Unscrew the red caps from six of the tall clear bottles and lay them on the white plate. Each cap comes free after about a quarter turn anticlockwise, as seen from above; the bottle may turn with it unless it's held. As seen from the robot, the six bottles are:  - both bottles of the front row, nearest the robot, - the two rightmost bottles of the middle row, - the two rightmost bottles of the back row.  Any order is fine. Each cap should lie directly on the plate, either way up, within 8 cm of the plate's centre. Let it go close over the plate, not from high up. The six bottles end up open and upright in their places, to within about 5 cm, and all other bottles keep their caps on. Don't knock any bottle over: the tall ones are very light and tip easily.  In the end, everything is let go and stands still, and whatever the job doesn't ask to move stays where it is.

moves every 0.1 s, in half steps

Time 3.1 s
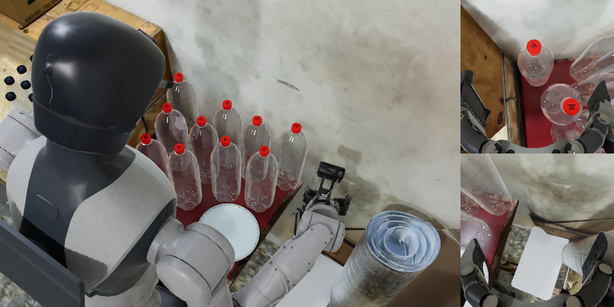C555 R576774413525559577595502468121e503766317 L450737495552559561575503434121e357747430

R480480513504494499460 L498500488510510491491
R461462524509488497460 L496498477517522483491
R450452532511486498460 L490508466518524479494
R450454530509486497460 L488508465518522479500
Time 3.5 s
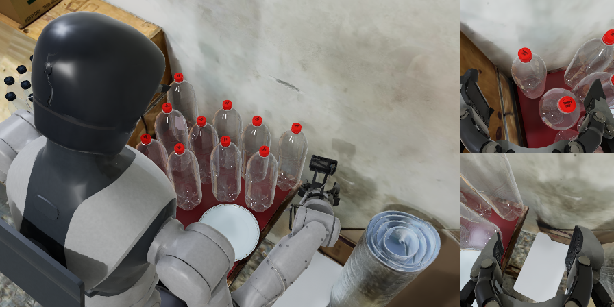C555 R570768417521555581596502473079e503766317 L450736491566546560566504425113e351749419

R450450532511486498467 L487514455516520476500e447496392
R450450530511486498481 L486514453517518474500
R448450530511486498494e509498497 L486520441515516474500
R448450532511486498500e513496496 L486522437515514472500
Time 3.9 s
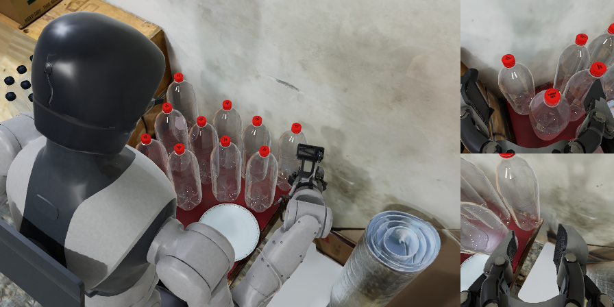C555 R559757423513548587599502484046e504766318 L448736480583520553553504415113e342747395

R450452530511486498500 L487526431512508476500
R450452530511486498500 L487530433508500477500
R450452530509486497500 L493528432505498481500
R448452530510486500500 L495526436505494485500
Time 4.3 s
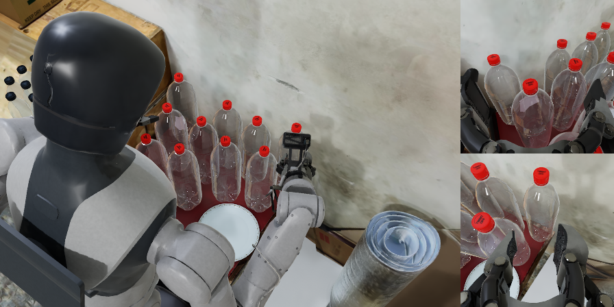C555 R549748429505542591600502494046e506766320 L446740467584502554554503416113e341742375

R448450530510486500500e521496508 L497522449504494489500
R448452530510486500500e527494507 L499518459501494492500
R448452530511484498500 L499514471501494496500
R446452529510484500500 L500512474501496496500
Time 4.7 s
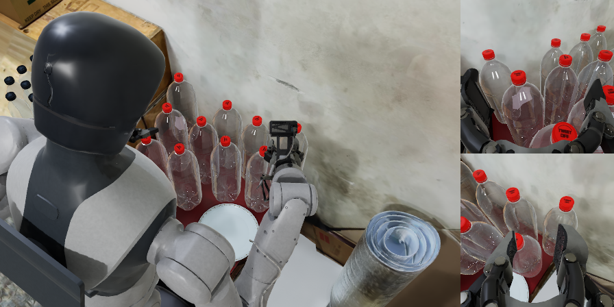C555 R538739435495535593600502504046e510765323 L446743460582496557557503418113e342738365

R446452529510486500500 L500510476501496494500
R446452529510486500500 L498512477501494496500
R444452529508484499500e529492521 L498512477501494496500
R446452529510484502500e533490522 L500512476499494496500
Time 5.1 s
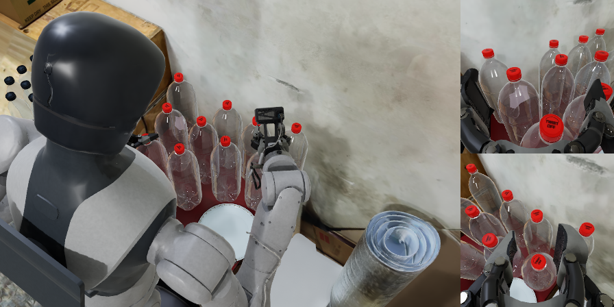C555 R528729441485529595599502515046e513764328 L445744455579492560561503420113e342736360

R447454527508484499500 L500514476498494498500
R447456527508486499500 L500512476500494498500
R445454527510486502500 L501508484
R442456529510484504500 L501506492
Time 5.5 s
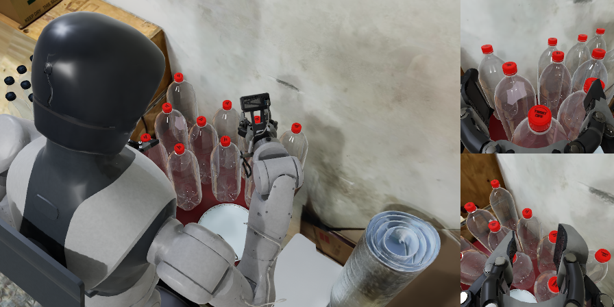C555 R517721446476523594597501525046e516763335 L445746452577491563563502422113e343734357

R447460526508486503500e523488532
R456466521506488501500e524486526
R465474516504490499500
R480486511502494500500
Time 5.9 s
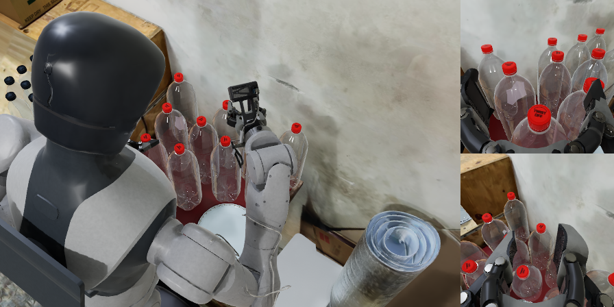C555 R509714450468519593595501532046e519761340 L446746452577491563563502422113e343733357

R482488509502494500500
R482488509
R480488509502496502500
R485490508502496502500e513492504
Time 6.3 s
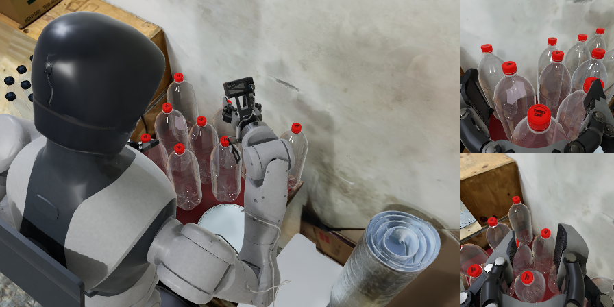C555 R505712452465518592594501535046e519761343 L446746452577491563563502422113e343733356

R487492506502496500500e516492501
R491494505
R489494504500496500500
R489494504
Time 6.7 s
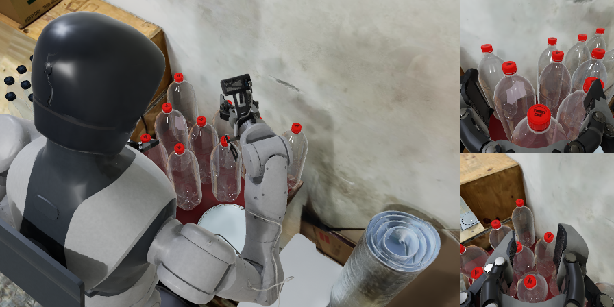C555 R504711452464518592593501537046e521760343 L446746452577491563563502422113e343733356

R491494505502498500500
R493496503
hold
hold
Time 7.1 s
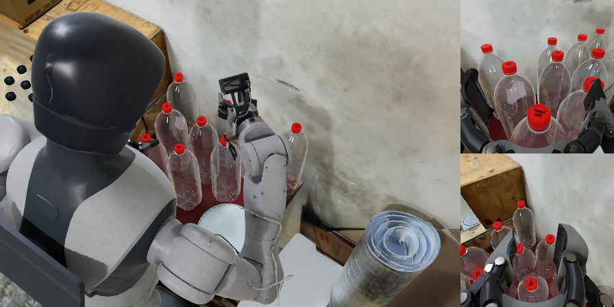C555 R503710453463517591593500538046e521760344 L446746452577491563563502422113e343733356

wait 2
L498526500495500503500
L496554499492500509500
R473512502498498500500 L496564497492500511500
R447524501498496500500 L499560496492500509500
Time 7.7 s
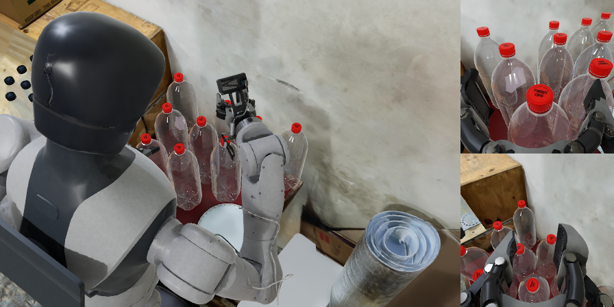C555 R500712453463517591593500538046e520760344 L445756451577498563563502423113e344734357

R427528498496492499500 L499546496495500507500
R427530498496492499500 L498536498495500505500
R430530496496492499500 L498526500
R430532494494492499500 L498524500497500504500
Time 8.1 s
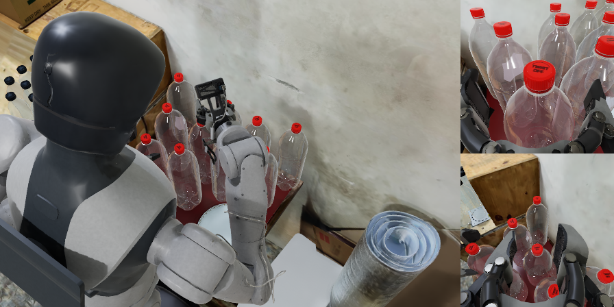C555 R486718453459520589591500542046e515762343 L444763451577502564564501423113e344734357

R430534494492492497500 L500522500497500504500
R430534492492490497500 L500522500497502504500
R433536489490488496500 L500522500497502504500
R435538489489490494500 L498522500497500504500
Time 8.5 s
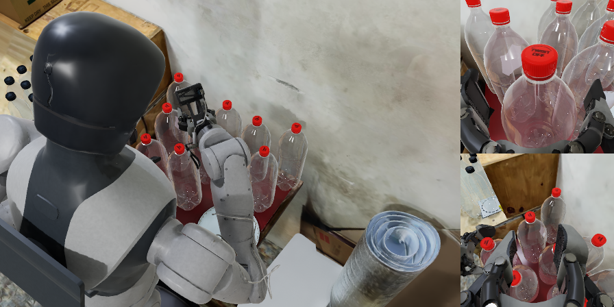C555 R473725452454527585588500548046e512763343 L444767450577505563563501423113e344735358

R437540487487490492500 L498522500497500504500
R438542483487486492500 L500522498497500504500
R445544478485484491500 L500512500499500504462
R449548477482484489500 L500504500500500502461
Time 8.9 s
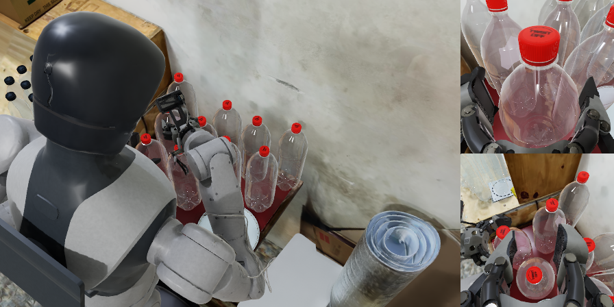C555 R461734448449539577583500556046e512763345 L444771450577508563563502423097e344735358

R454550474478484484500e530484525 L500500500500500500473
R456550470477482482500e541476531 L502498500500500500483
R465556470477482478500 L502498500500500500483
R464556472477484480500 L500498502500500500483
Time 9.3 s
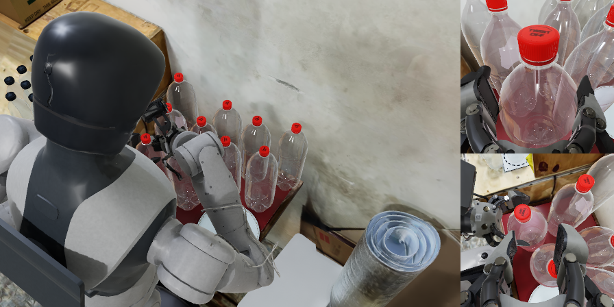C555 R453745442446557562576500565046e516760351 L444771450577508563563502423092e344735358

R461550479481488483500e526474541
R460544487482490485500e531468546
R472536507490502488500
R478522525497512493500
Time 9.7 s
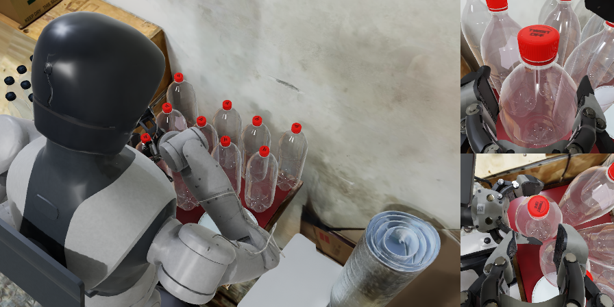C555 R446753442451567556575500566046e519756358 L444771450577508563564502423092e344735358

R481510517498508498500e512480526
R483506515498506500500e524474526
R496508522500508498500
R493510519500508498500
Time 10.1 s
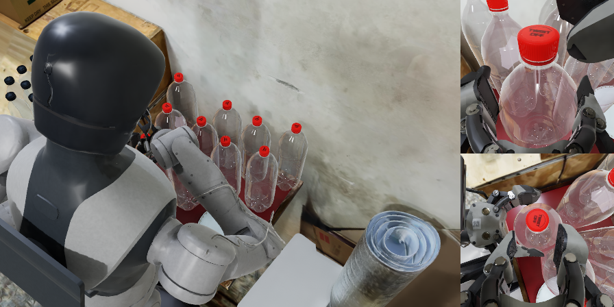C555 R443755445455568558579501561046e520753363 L444771450577508563564502423092e344735358

R491508515500506500500
R490504510500506500500e517478521
R494504511500506500500e523472522
R498506512501504496500
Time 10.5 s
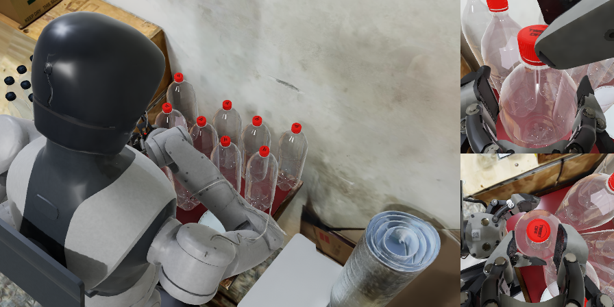C555 R441755448457567560582501558046e521750366 L444770450577508563564502423092e344735358

R498508512500506498500
R495504507
R497502504e512484512
Re514484511
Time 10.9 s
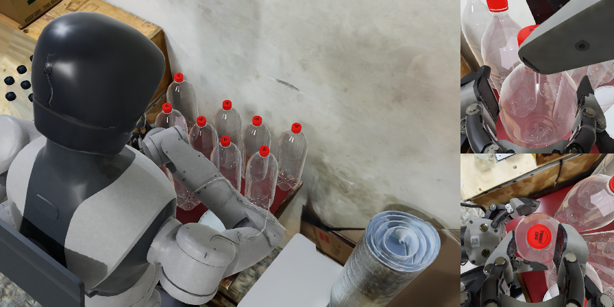C555 R440756449458567561583501556046e522749367 L444770450577508563564502423092e344735358

R506502501
hold
hold
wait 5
R497500504498500500460 L500502500
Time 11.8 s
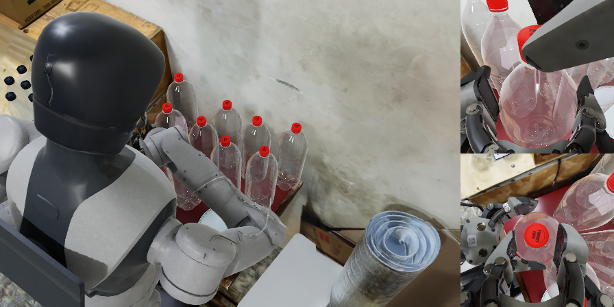C555 R441756449458567561583500556040e523748368 L444770450577508563564502423092e344735358

R495498507498498500460 L500504500
R495498505500496500466 L500504498
R497496504502496500472e517482507
R498498502502482502472e528478505 L503502496
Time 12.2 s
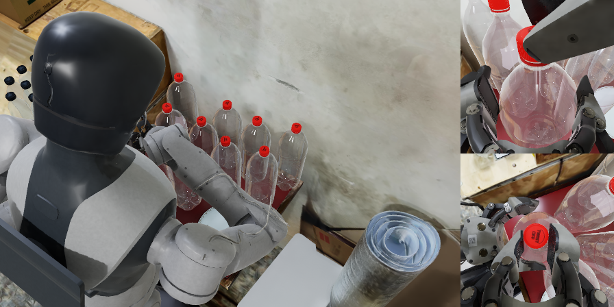C555 R440756450456568559580501560028e524746369 L443770451577508564564502423091e344736358

R498498502502468500472 L503504496
R500498500500466500490 L503504496
R500498500500466500490 L503504496
R500498500500466500490 L503504494500516500490
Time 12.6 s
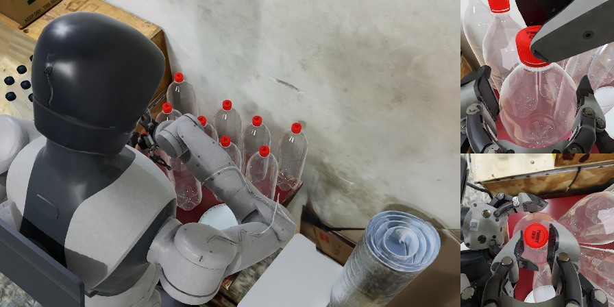C555 R440756449443568546563500578028e528743369 L444770451578508562562502422091e343736359

R500498502500466502490 L505504493500530500490
R500498502500464502490 L503504494500536502490
R498498502500466500490 L503504496500536502490
R498498502500466500490 L503504496502534502490
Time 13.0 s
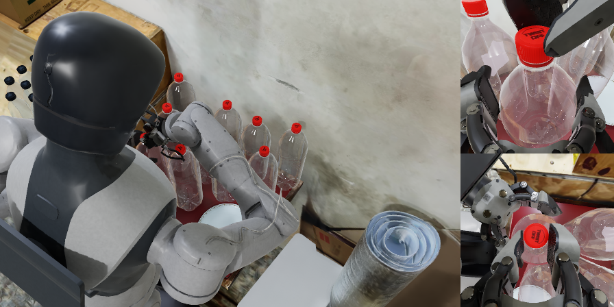C555 R440756449433568530541500591028e530739372 L445770449591508541541501409090e336736371

R496498501500464500490 L500504498502534502490
R496498501500464502490 L500504498500534502490
R496498501500466502490 L500504498500534502490
R496496501500466500490 L500506498502534500490
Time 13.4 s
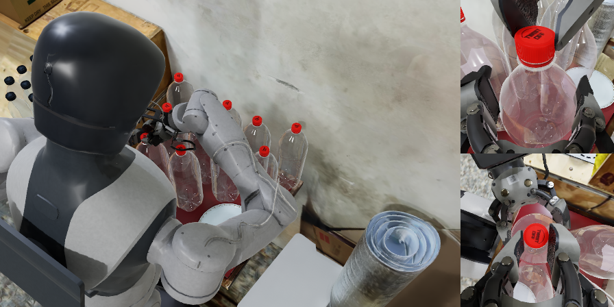C555 R440756448427567514519500598028e529735376 L445770448598508521521501402090e332737383

R494494501500464500490 L500506500502534500490
R495490503500480500490e497460530 L500506502502520502490
R495488503e508468515 L499506504
R496490499 L500506500e491490515
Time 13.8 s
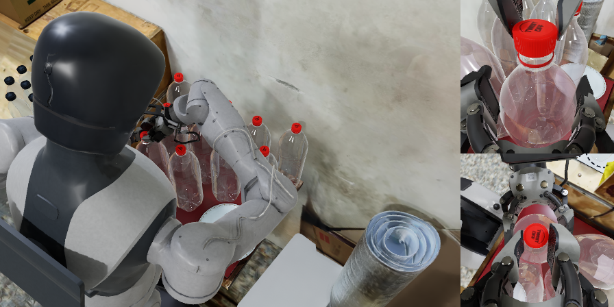C555 R440755448427568503504500600028e529728381 L445770448600507506505502400090e331737392

R496494499 L500506500e491490515
R494496497 L498506498
R494496497 L498506498
R494496497 L498506500
R496498497 L498506500
R496498497 L498506498
R496498499 L498506498
R494498499 L498506500
R496498497 L500506500
R496498497 L500506500
R496498499 L498506498
R494498499 L498506498
R494498497 L498506500
R494484497 L498506500
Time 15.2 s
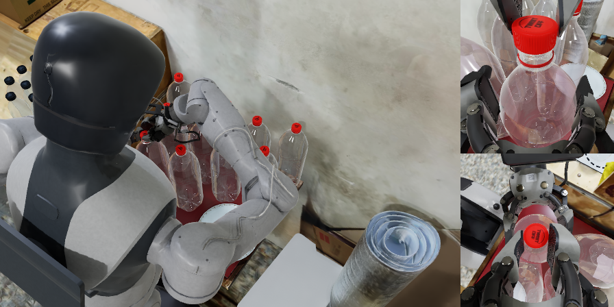C555 R440754448427568503504500600028e529727382 L445770448600507505505502400090e330736394

R494472499 L498506500
R508476491 L498506500
R523488486 L498506500
R539492472500506498490 L498506498498500502523
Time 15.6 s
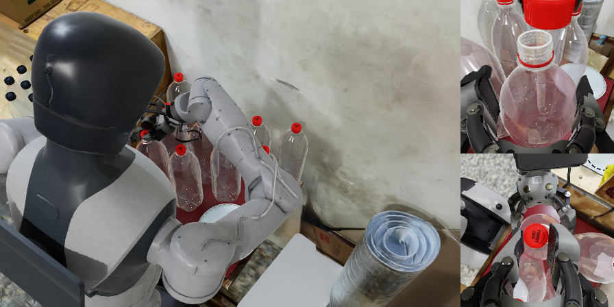C555 R442750446426568503504501600028e532726380 L445770448600508505505502400092e330736394

R547488461500510498490e554490456 L498504498498500500523
R547486449500514498490e560492443 L500504500500500500518e494492509
R546486445500518498490 Le494492511
R539488440500522498490 L504472501
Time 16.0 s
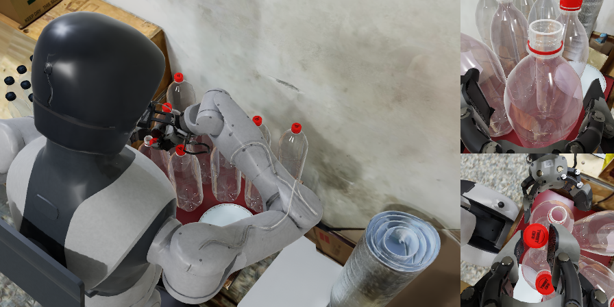C555 R450747436428568511516501599028e543725369 L445771448599509505505501400111e329734395

R534490441500524498490 L506446501
R536504443500524498490 L508426499
R541516450500526498490 L508424499
R546534455500526498490 L508424499
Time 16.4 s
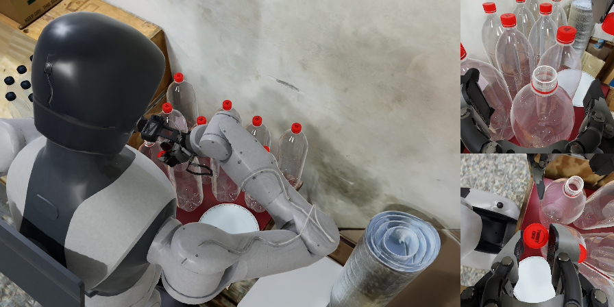C555 R457749426432569524533500594028e550726353 L446758448599508505505501400111e327731396

R545542459500524500490 L506426499
R546552465498522500490 L511442498501502504500
R545556471498520500490 L517456497501502508500
R543560475498520500490 L530468491501506518481
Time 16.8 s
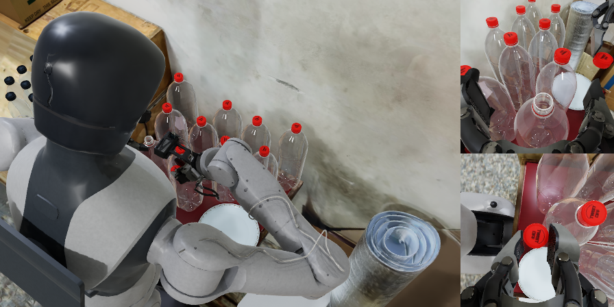C555 R466758420437569534547500588028e553728337 L449749448599515505505500400109e325727400

R541564476498520502490 L541476487502510527481
R538566478498520502490e494510426 L547480484503514531487
R538568480498520500490e491510434 L550488482503516533500
R533568485498520500490 L548490478503516531500
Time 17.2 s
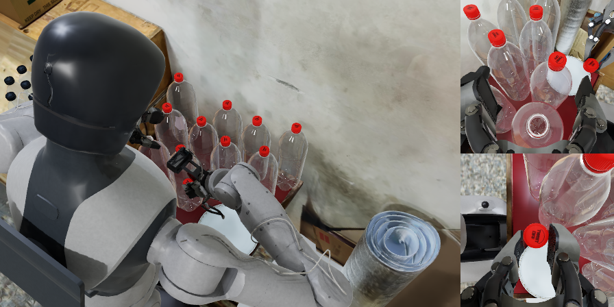C555 R474771417442569543559499581028e553729323 L458748446592538497497500400093e326723417

R533570487498522502490 L548488478505514529500
R530572489498522502490 L540488480505512521500
R530576489496522499490 L533486483506510513500
R526576492496522499490 L527490486502506511500
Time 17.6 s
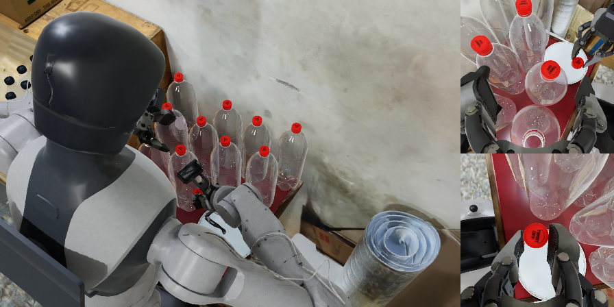C555 R480784416449569552571499570028e551730316 L464748443584553492490501400093e334723432

R523574494498522502490 L527488486502506511500
R523574496498522502490 L527488486502506511500
R523576496498522500490 L527488486503504509500
R518576499498520500490 L525490486501504508500
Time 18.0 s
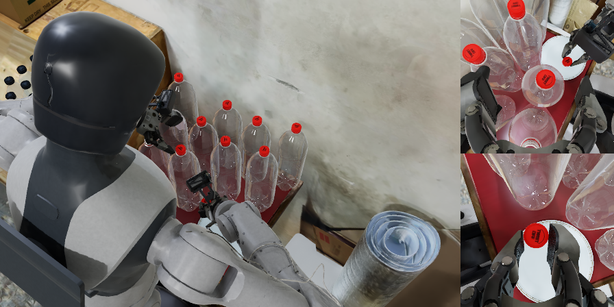C555 R485798417459569560582499557028e549733313 L468748441579561491487501401093e342729438

R514576498498518502490e475534490 L525492486501506508500
R514576500498518502490e473536491 L524490488503506509500
R514574500500518502490 L525490486502506511500
R506544499500510502490 L518490489
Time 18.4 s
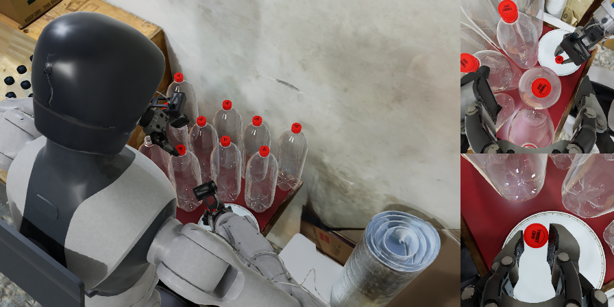C555 R489812417466569564588500547028e544739312 L472747438573567489484501401093e351733443

R505542497498506502490 L511492494
R506544503500508500490 L502496498
R506548499500508500490 L502496498
R498528498 L502496498
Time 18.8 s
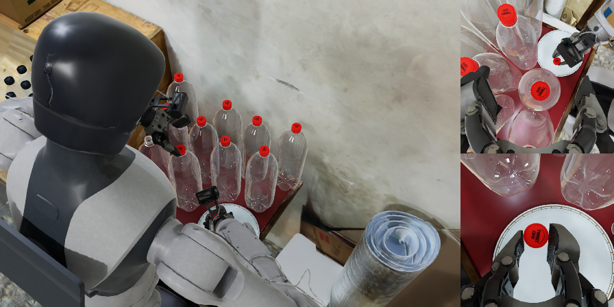C555 R490819417468569566590501543028e542742312 L473747438573567488483501401093e352733443

R500524498498502500490 L502496498
R500524502 L502496498
R498524500500502500490 L502496498
R498520500
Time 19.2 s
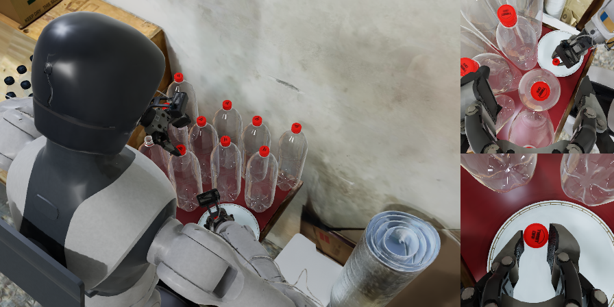C555 R491824417470569566591500542028e541743313 L473747438573567488483501401093e352733443

R498518498
R500516500
R498514500500502500490
R498514500
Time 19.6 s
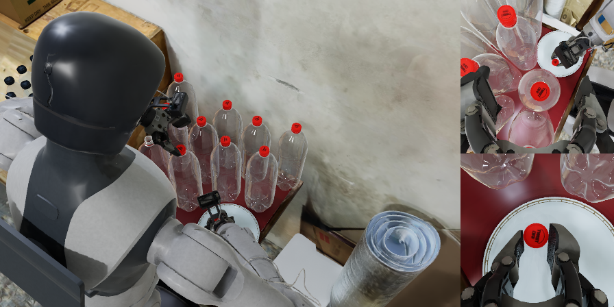C555 R491826417470569566591500541028e540744313 L473747438573567488483501401093e352733443

R496512499
R498508500
R496504499
hold
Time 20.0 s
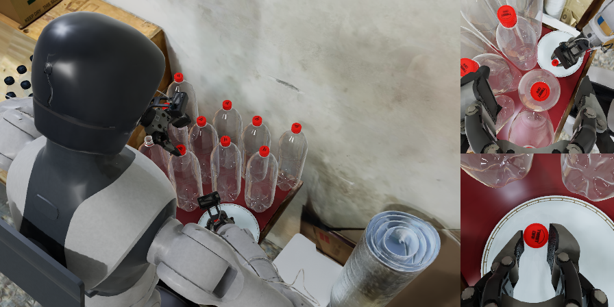C555 R491828417471569566591500540028e540745314 L473747438573567488483501401093e352733443

hold
hold
hold
hold
R500510500 L496500499501512504460
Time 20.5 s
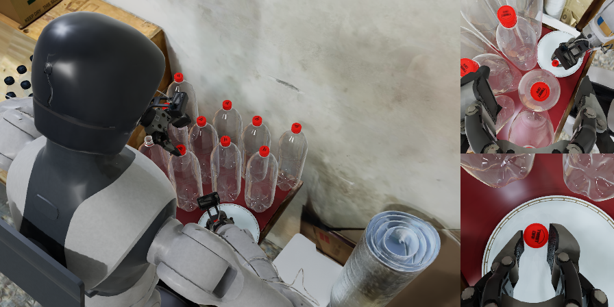C555 R491828417470569566591500541028e540745314 L473747438573567487481501402087e353733444

R500522500 L492500501502526511460
R500524500 L491502507504532515465
R500520500 L491502507506532515484
R500510500500500500516 L493502507506532513494e528464541
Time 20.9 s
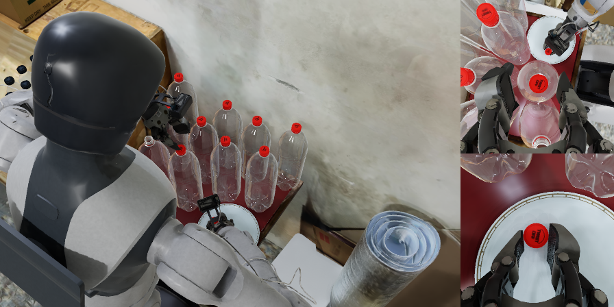C555 R491832417470569566591500541028e539747315 L471747437562574473459501409047e359730449

R500502500500500500516 L493502505508532514500e525454543
R498484500500500500514 L490504509510530514500
R500468500 L491504507510532514500
R500448500504500503512 L493506505508532514500
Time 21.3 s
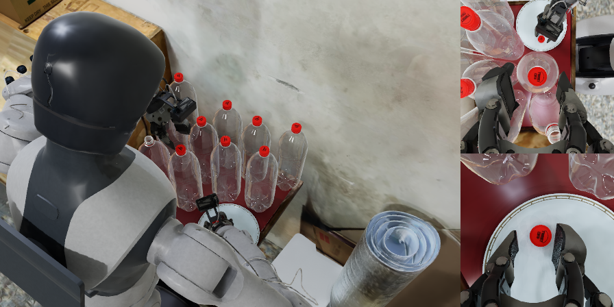C555 R490828417469569566591501541044e539745314 L469747437547581464438501421047e365723456

R504436503506500501511 L493508505510532512500e531454532
R500430502510498504540 L498518502510528512500e525450531
R496428501511498504540 L497526504510524512500
R496428497515496507540 L500528500507516507500
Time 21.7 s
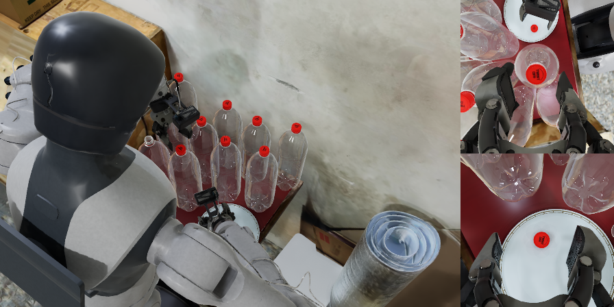C555 R488814417466563570590501543088e543740310 L468750437534586462424501435047e371717461

R490428496519494509527 L502526498503510505500
R490432496521494510515e505476470 L500524500502506502500e499476508
R488434500521494510506e503480472 L500524500e494468509
R485434504519494509500 L495522505
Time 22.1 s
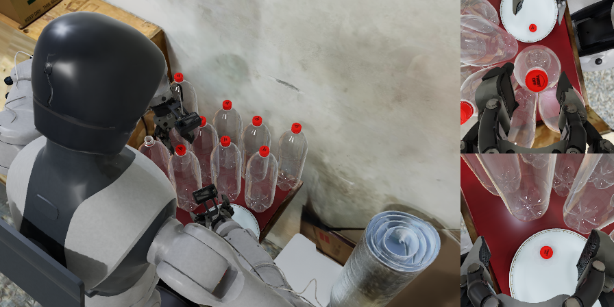C555 R486802417459550576588501547109e544736305 L469754436532586461422501438047e372715462

R485434508519492509500 L498522502
R484432513521492510500 L498516502
R485434516521492510500 L498510500e497472508
R484434520518492511500 L498504502e496464510
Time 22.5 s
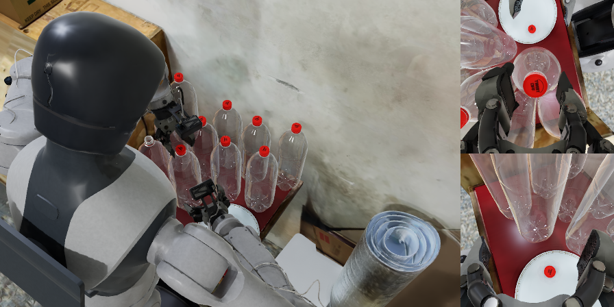C555 R481787419450534579585501553109e545734304 L469756436532586461422501438047e371713463

R486434524518492511500 L494504509
R487432526519492509500 L497504506
R487432526519492509500 L497504504
R489430529518490511500 L497504504e499482504
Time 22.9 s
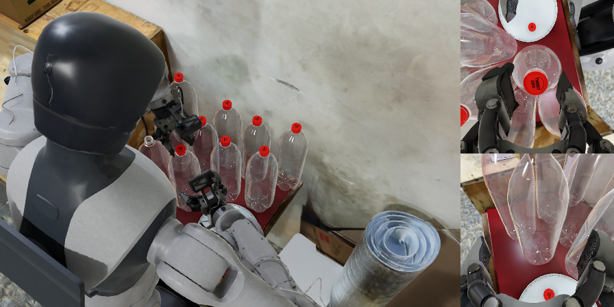C555 R477775423442520579581500559109e545734306 L469756436532586461422501438047e371710463

R491430529518490511500 L497504504e499478506
R494440534516492511500e491520515 L497504508
R492448533512492510500e489526518 L497502506
R490468533509496508500 L497502504
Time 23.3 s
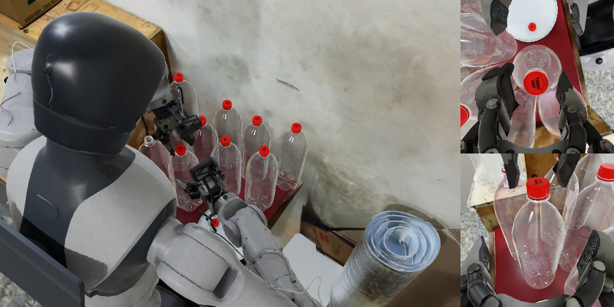C555 R475764429436508577577500564109e544738309 L469756436532587461422501438047e371708464

R487486528506498503500 L497504504
R481508531 L497504504
R476518532 L497504504e500488502
R477518531 L497504504e499486504
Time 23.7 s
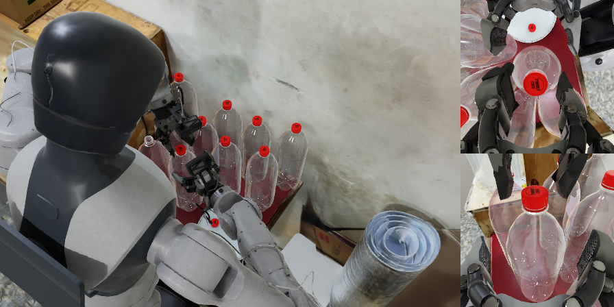C555 R472765434436507576576500565109e542743314 L469756436532586461421501438047e371707464

R482514525 L497504506
R484512520 L497504506
R489510516 L497504504
R492508513 L497502504
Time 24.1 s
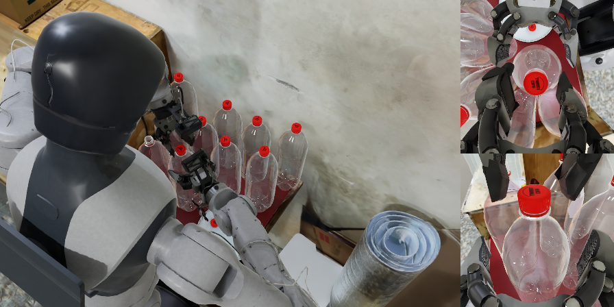C555 R468768438436506576576500565109e539747318 L469756436532587461422501438047e370706464

R494506511 L497502504
R492506511 L497504504
R494506511 L497504504
R494506511 L497504504
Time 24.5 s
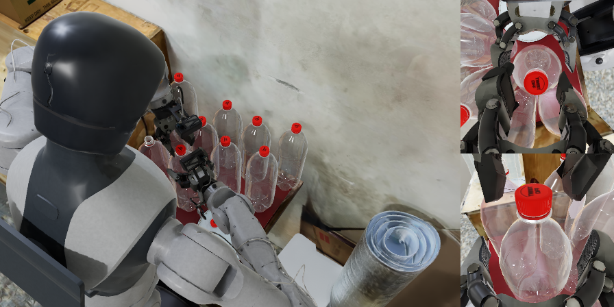C555 R467769440436506576576500565109e538748320 L469756436532587461422501438047e370706464

R497504508 L497504504
R497502504 L497504504
L497504504
L498502502
